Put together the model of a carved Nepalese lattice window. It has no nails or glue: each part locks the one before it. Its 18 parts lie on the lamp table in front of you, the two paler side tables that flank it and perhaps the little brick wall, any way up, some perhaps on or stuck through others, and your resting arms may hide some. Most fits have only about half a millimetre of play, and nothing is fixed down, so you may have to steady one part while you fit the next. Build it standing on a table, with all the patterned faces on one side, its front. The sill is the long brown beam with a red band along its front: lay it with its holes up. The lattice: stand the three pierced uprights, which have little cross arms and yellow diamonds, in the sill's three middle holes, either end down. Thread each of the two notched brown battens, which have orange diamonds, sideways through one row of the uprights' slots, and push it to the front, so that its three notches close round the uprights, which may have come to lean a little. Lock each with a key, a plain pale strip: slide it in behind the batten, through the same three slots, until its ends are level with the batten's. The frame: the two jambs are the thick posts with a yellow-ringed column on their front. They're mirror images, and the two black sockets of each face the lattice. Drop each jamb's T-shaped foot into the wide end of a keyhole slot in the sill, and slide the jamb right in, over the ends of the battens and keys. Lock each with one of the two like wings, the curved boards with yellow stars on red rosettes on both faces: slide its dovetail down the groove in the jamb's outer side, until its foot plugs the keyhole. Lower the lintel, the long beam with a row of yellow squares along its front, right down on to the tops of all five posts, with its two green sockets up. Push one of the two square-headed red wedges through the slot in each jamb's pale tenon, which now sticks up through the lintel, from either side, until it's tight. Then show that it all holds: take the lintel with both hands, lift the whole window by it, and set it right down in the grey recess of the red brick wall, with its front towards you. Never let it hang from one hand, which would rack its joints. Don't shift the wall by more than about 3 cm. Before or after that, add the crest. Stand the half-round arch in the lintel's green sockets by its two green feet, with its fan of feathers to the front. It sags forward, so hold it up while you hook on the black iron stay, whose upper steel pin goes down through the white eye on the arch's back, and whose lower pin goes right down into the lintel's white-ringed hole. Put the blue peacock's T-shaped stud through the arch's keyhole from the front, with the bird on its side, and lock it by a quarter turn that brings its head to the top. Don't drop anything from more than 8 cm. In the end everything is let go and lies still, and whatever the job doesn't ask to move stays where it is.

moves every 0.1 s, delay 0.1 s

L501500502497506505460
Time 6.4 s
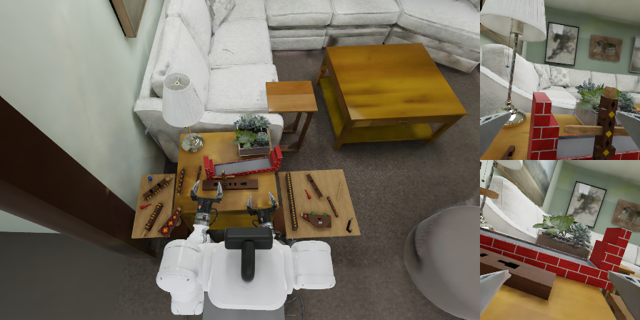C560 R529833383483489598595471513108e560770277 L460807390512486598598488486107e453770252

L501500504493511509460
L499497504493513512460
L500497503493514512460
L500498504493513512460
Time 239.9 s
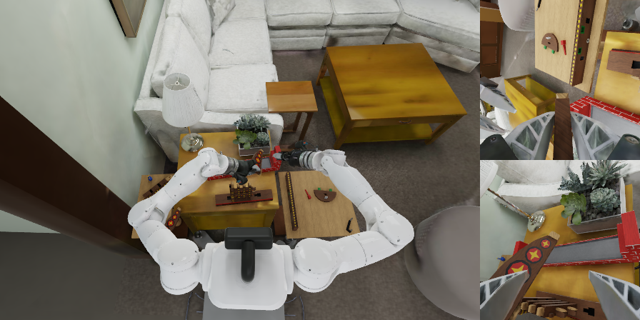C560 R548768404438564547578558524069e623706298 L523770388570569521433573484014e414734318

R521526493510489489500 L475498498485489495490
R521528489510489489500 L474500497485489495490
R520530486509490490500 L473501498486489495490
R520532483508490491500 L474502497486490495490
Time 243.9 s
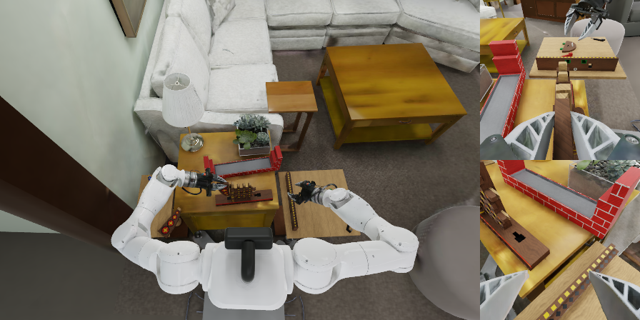C560 R571811380445568548566500575069e626707287 L484795381586550510510502401014e403737299

L500503499
L500503499
L500502499
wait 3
L501503499500500500505
L502505499
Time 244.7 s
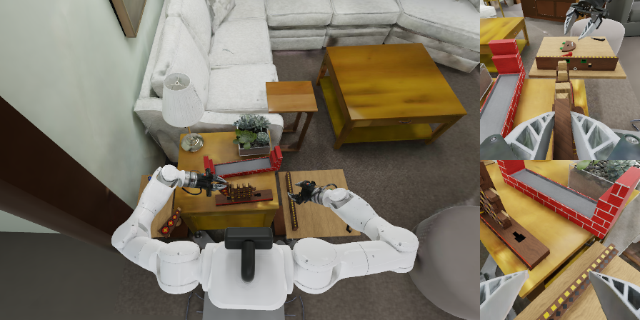C560 R571811380445568548566500575069e626707287 L484795381586550510511501401014e403738299

L501507499
L500508500
L500506500
L500506500
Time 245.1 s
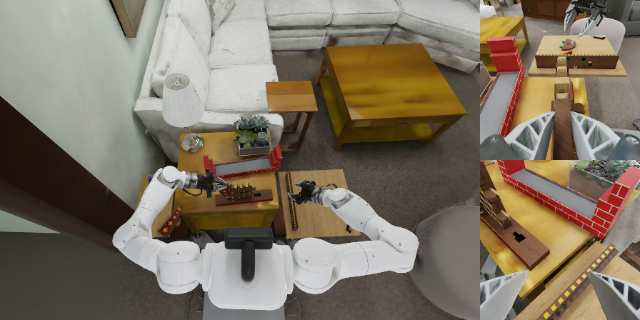C560 R571811380445568548566500575069e626707287 L484798380586550510511501401014e403738299

L500507500
L500505499
L500505499
L500506500
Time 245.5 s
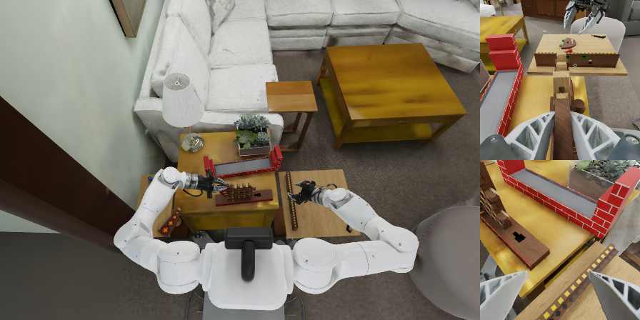C560 R571811380445569548566500575069e626707287 L484800380586550510511501401014e404739299

L500505500
L500505500
L500506500
L500505500
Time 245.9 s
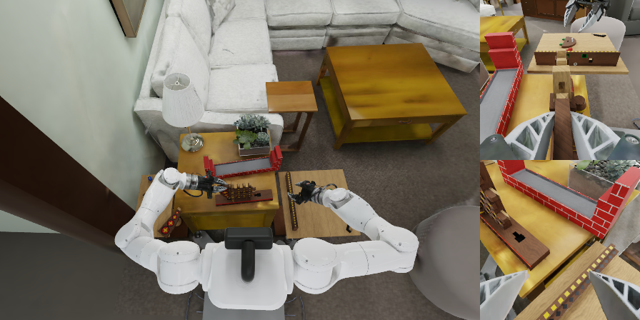C560 R571811380445569548566500575069e626707287 L484802380586550510511501401014e405740299

L500505500
L500507500
L500505499
L500505499
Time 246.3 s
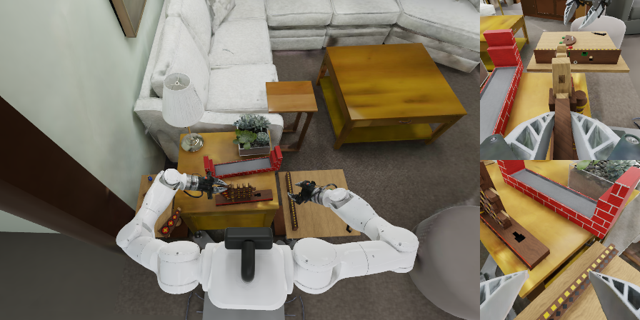C560 R571811380445569548566500575069e626707287 L484804380586550510511501401014e405741300

L500506500
L500506500
L500506500
L500507500
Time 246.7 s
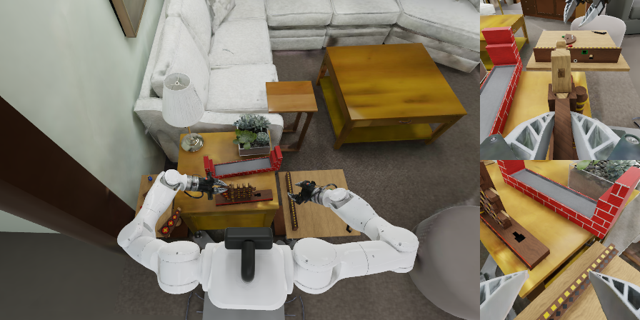C560 R571811380445569548566500575069e626707287 L484806380586550510510501401014e406741300

L500505500
L499504499
L498504499
L498504499
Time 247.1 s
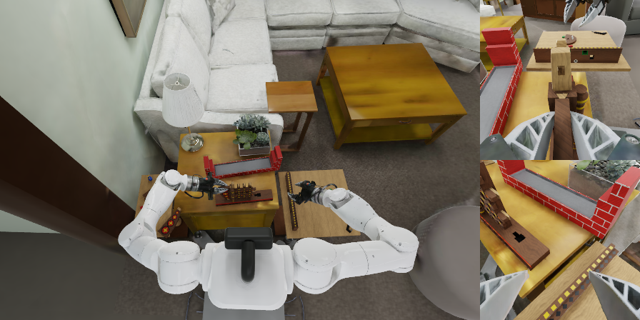C560 R571811380445569548566500575069e626707287 L485806381586550510510502401014e407742300

L498504499
L498504499
L498504499
L498504499
L498504499
L498503499499499501514
L498502498499499501508
L499500498
L500498499
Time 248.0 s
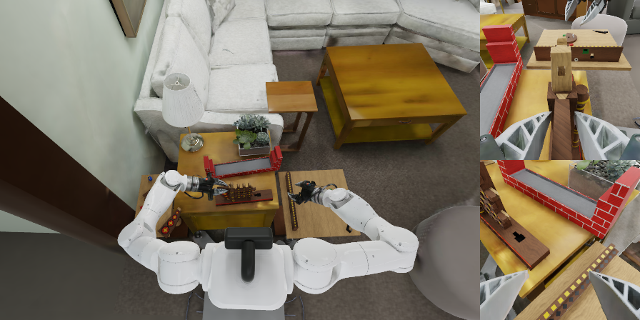C560 R571811380445569548566500575069e626707287 L484807380586550510511501401023e406742300

L493494499
L486491498
L475488498500500501536
L469485498500499501536
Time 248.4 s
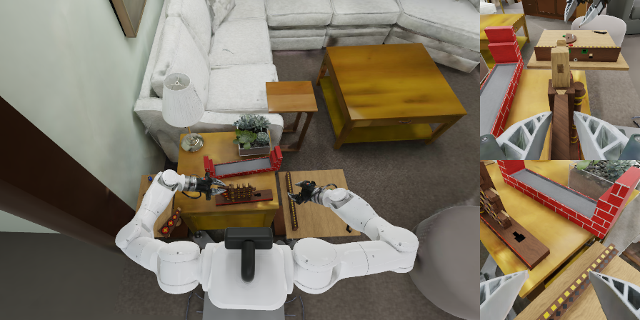C560 R571811380445569548566500575069e626707287 L480805380586551510511501401029e404740299

L473487500500498501523
L472496502499496505505
L468501503498494508500
L464502506499493508500
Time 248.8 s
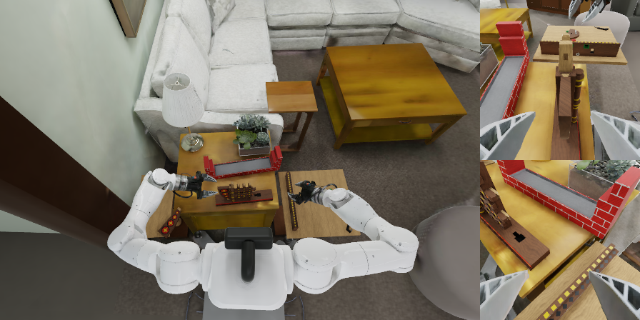C560 R571811380445569548566500575069e626707287 L469801380583555513516500401057e400735296

L464503506499493508500
L463505505498492509500
L464505505498492509500
L465506505499493509500
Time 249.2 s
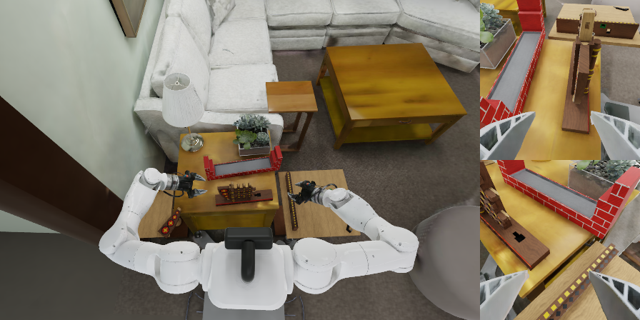C560 R571811380445569548566500575069e626707287 L454803383574565520526500404057e396730293

L465507506499493509500
L465507505498492509500
L464508505498492508500
L464510505499493508500
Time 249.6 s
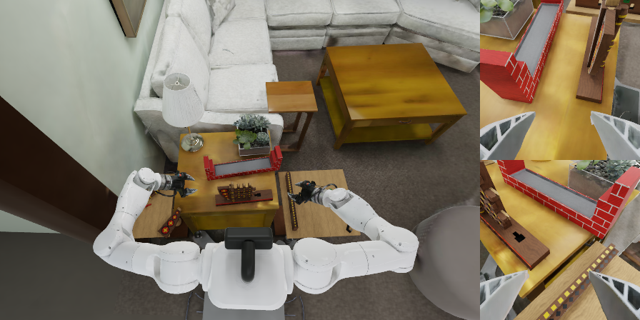C560 R571811380445569548566500575069e626707287 L440807385562574526537502407057e394726291

L464511506498492509500
L465512505498492509500
L466511506499493508500
L466512505498493508500
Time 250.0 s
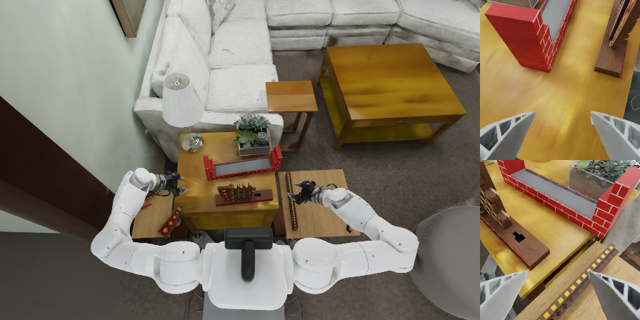C560 R571811380445569548566500575069e626707287 L426811387550581531546505411057e393725290

L466513505498492508500
L467514506499493508500
L468515505498493508500
L468515505498493508500
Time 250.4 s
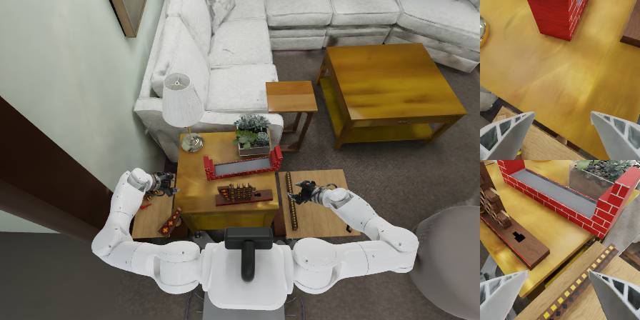C560 R571811380445569548566500575069e626707287 L412817390536587533554509416057e394725291

L468515506499493508500
L469515505499493507500e506511506
L470516505498493507500e507512507
L471518505498492506500
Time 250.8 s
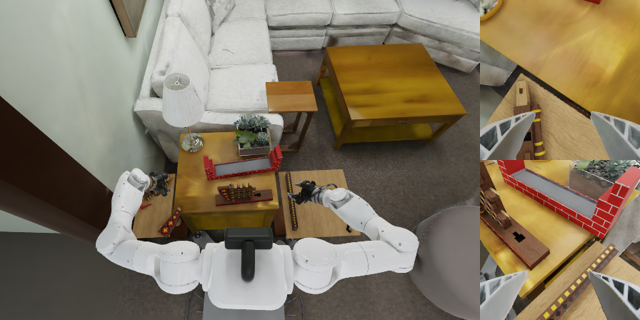C560 R571811380445569548566500575069e626707287 L398824392522591534560515422057e396728293

L473516506499493506500
L483510504499496504500
L486508503499497503500
L485508503500497504500
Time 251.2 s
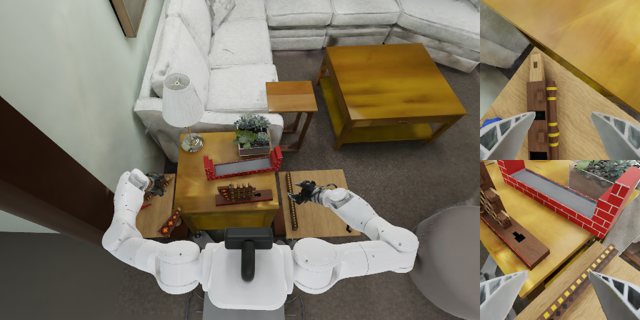C560 R571811380445569548566500575069e626707287 L389830393512593534565518426057e398731297

L486508502500497504500
L490507501499497503500
L491506502499498502500
L493504502500498501500
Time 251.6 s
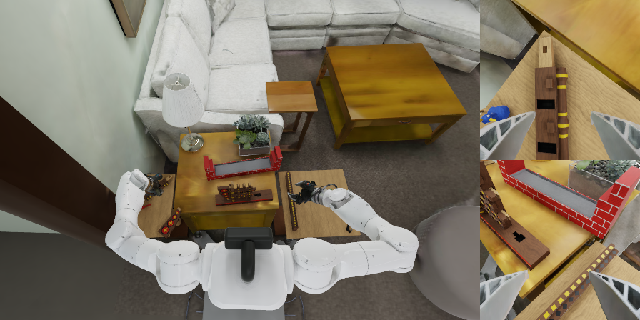C560 R571811380445569548566500575069e626707287 L384833394506594533567521429057e400733299

L493503502500498501500
L494504501
L494504502500499502500
L494503501
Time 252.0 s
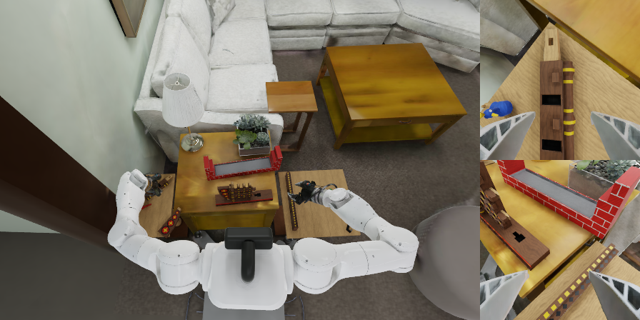C560 R571811380445569548566500575069e626707287 L381834395504594533568522430057e401733300

L497501501
L498500501
hold
hold
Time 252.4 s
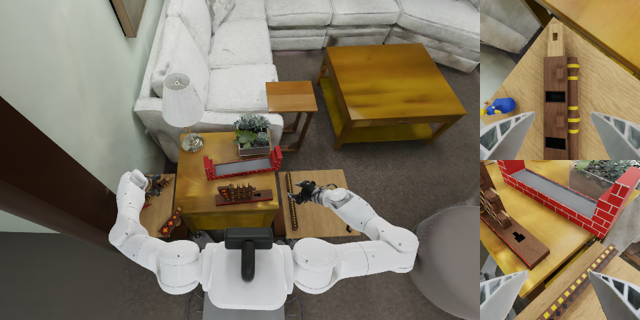C560 R571811380445569548566500575069e626707287 L380835395503594534568523431057e402734301

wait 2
L500508504
L501516508
L502518508
L500515508
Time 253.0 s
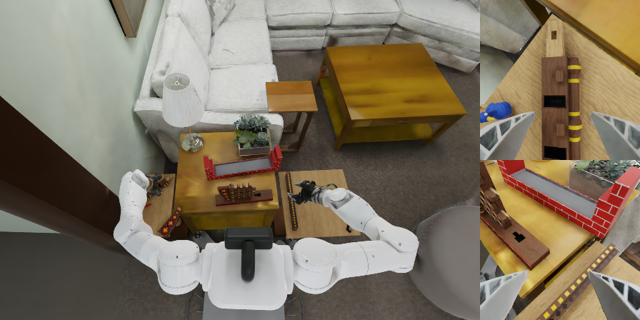C560 R571811380445569548566500575069e626707287 L380839397503594533568522430057e405736305

L499513506
L500512506
L500506504500499501460
L500501502500499501460
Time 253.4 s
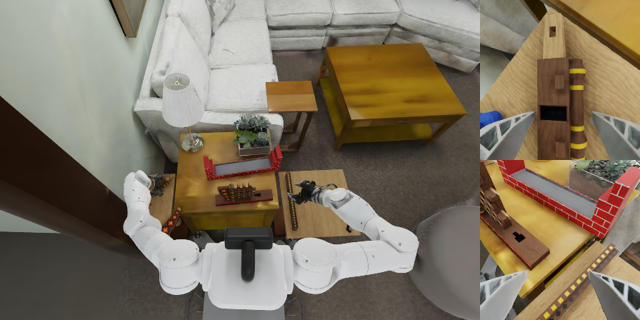C560 R571811380445569548566500575069e626707287 L381845399503594533568522430051e411738311

L500499501500500500460
L498500499500500500460
L499500500500500500460
L500500501500500500460
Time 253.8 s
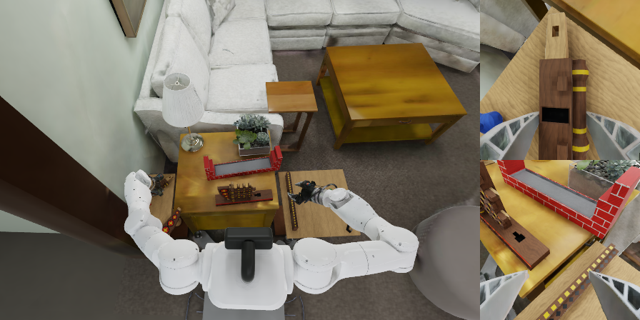C560 R571811380445569548566500575069e626707287 L381845399503594533568523431044e411738312

L500495501
L500491500
L499480500
L499471500
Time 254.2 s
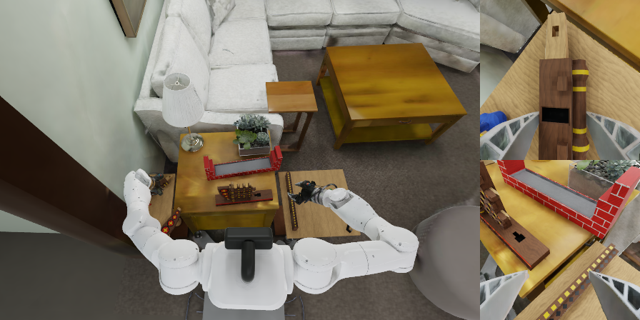C560 R571811380445569548566500575069e626707287 L381842399502594533568522431044e409737310

L500479501
L500493501
hold
hold
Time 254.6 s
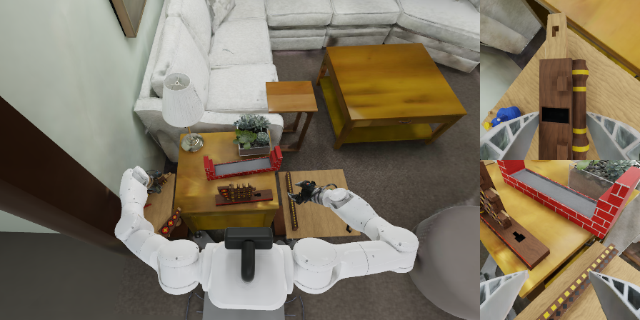C560 R571811380445569548566500575069e626707287 L380836399502594533568523430044e405735306

hold
hold
R487495502502497503485 L513491501502503497490
R474489504503494506485 L526483501503505495490
R466487506503492507492 L530479499503506495490
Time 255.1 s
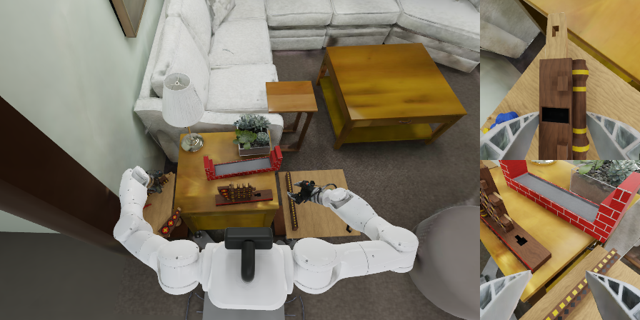C560 R568810380442566547564500577059e626708287 L384834399506594534567522429044e404734305

R479491506502495504500 L518488498502504497490
R479491506502495505500 L517488499502504497490
R472488507503494506500 L525484499503505495490
R465486509504493507500 L531479500503506494490
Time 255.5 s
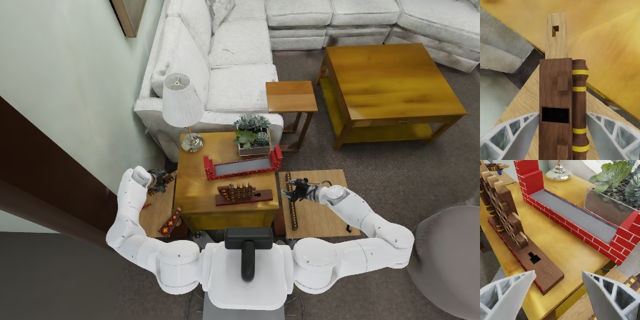C560 R558806382433560544557502582055e625710291 L394827399514592537564520426044e400732299

R477491505503495505500 L517488499502504497490
R479491505502495504500 L517487500502504497490
R473488506503493506500 L524483499503505495490
R465484509504492508500 L531479501504506494490
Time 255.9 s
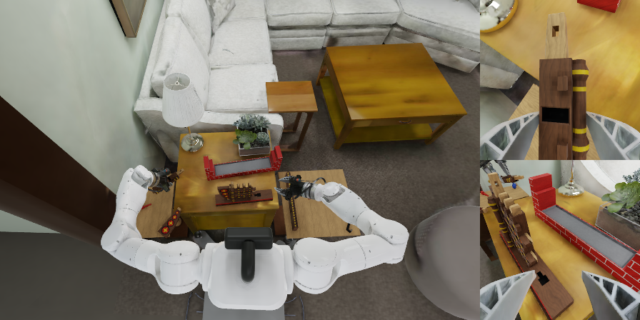C560 R548802384426553540549503587055e623713294 L403821399523589539560519422044e397730296

R478492506502496504500 L517488499502503497490
R477491505502495504500 L518487499502504497490
R472488506503493506500 L525483500503505495490
R465484508504492508500 L531479501503506494490
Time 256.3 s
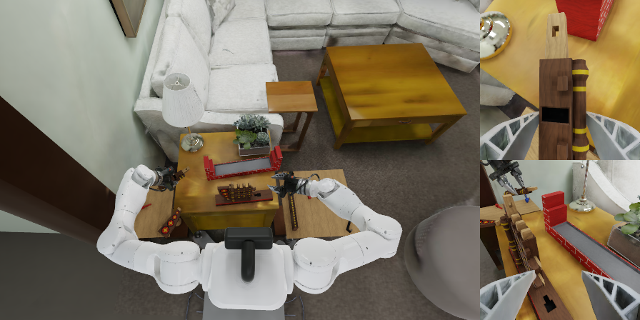C560 R539798386419546536542503591055e621716299 L413815399531586541556518419044e396729293

R477491505502496505500 L518488499502504497490
R477491505502495504500 L518487500502504497490
R472488506503493506500 L524483500503505495490
R465484508504492508500e485517516 L531478501504506494490
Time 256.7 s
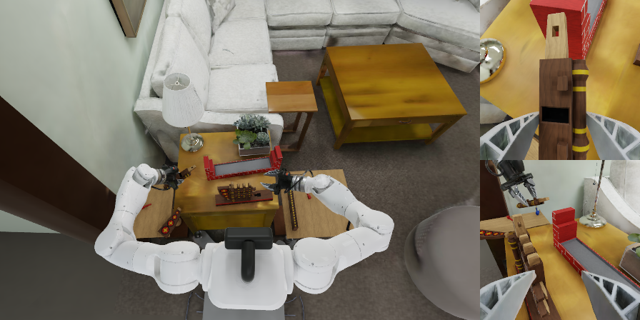C560 R529794388413539530534503594055e617719304 L422809399539582541552517416044e395727292

R477491505502496505500e490512509 L518487499502503497490
R477494502502496504500 L519487499502504496490
R472491503502493506500 L525483500503505495490
R465486506503492507500 L531478501504506494490
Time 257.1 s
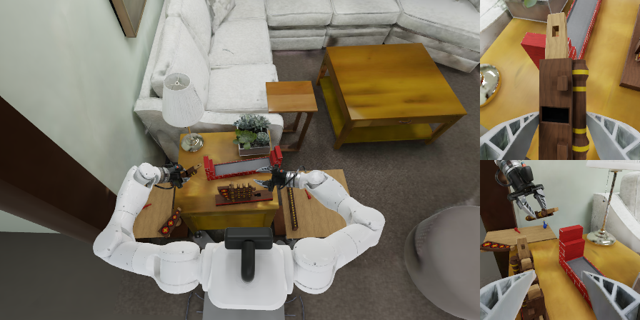C560 R519790390408531524526501597055e613724309 L432802399547578541548517414044e394727291

R476490506503495505500 L518487500502504497490
R476489504503495505500 L518487499502504497490
R472488506503494506500 L526482500503505495490
R464484507503492508500 L532477501504506494490e503507501
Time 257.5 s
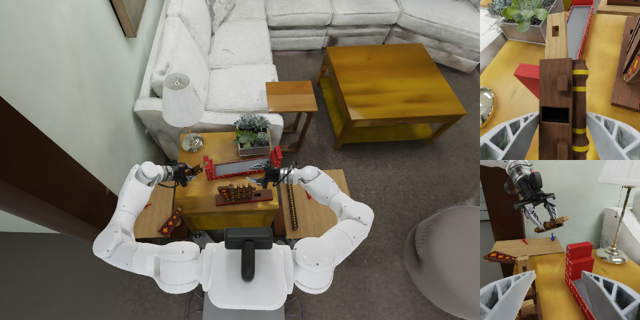C560 R510786392404523518518499598055e607727315 L441796399555573540543517411044e394727291

R476489504502495505500 L519487501502504496490e503507501
R476490504502495504500 L520487500502504496490
R472487506503493506500 L525483500503505495490
R463483507504492508500 L533477501504506494490
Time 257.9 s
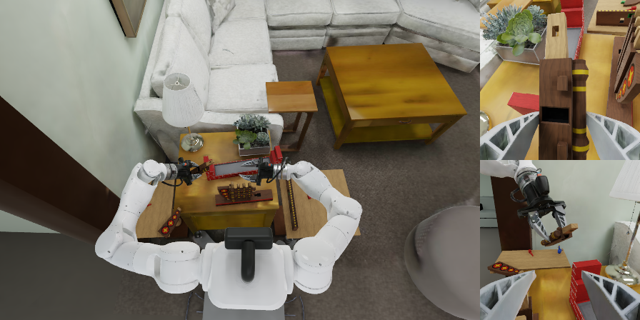C560 R500782393402515510509497600055e598731321 L450790398562568539538517409044e395729292

R474489504502495505500 L520485501503504496490
R475490504502495505500 L520485500503504496490
R472487506503494506500 L526481500503505495490
R463484506504493507500 L533477501504506494490
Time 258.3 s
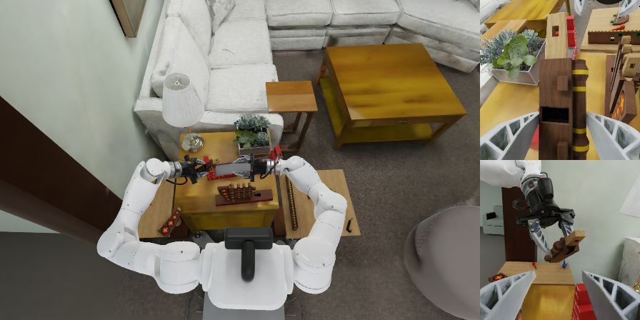C560 R491778396400507502501493600055e587734328 L460784398569563537533519408044e396730293

R474489503502495505500 L520485502503504496490
R486495501 L520485501502504496490
R496498501 L526481501503505495490
R498498501 L529478500503505494490
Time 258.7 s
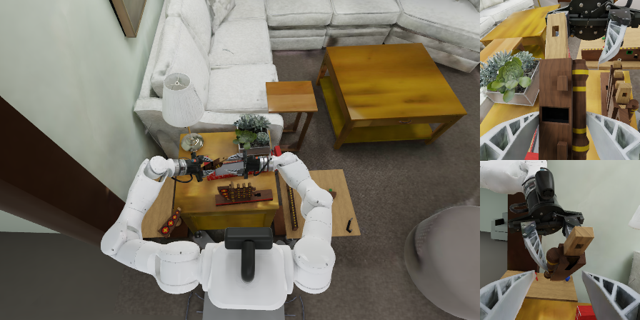C560 R483775397400502496496491600055e576735332 L470777398575557535528520406044e398732295

R498498501 L520485500502504496490
R498497500 L516488501502503497490
R499497500 L515488501502503497490
R499498501 L515489500502503497490
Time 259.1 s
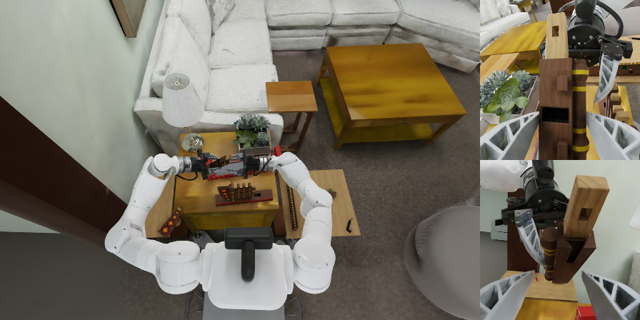C560 R483775397400502496496491600055e576735332 L478771398580551532525521405044e400733297

L513491500502503497490
R499498501 L511493499501502498490
R499498500 L508494499501501499490
R499498500 L507495500501501499490
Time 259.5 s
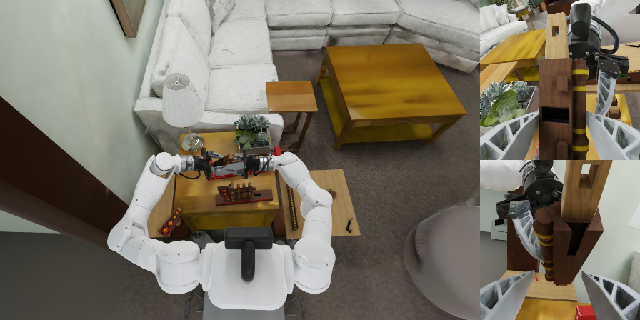C560 R483775397400502497496491600055e576735332 L482768398582548531522522405044e401735299

R499498500 L507495500e504505502
R499498500 L506495500501501498490
R499498500 L506495500
R499498501 L505497500500501499490
